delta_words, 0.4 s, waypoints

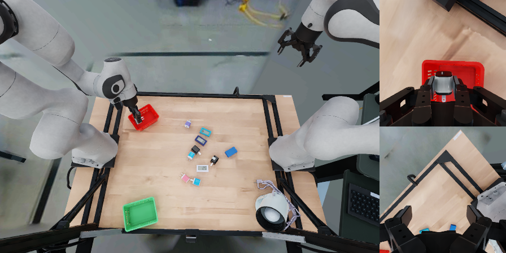R 414 532 547, 0 100 0, 70 0 -72, 85. L -269 856 433, 11 93 -35, -59 35 73, 28. Camera 930, 2 91 41, 100 -2 0

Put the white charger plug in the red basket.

R right 0 L right 4 down 21 near 3 tipaway 1 close 28
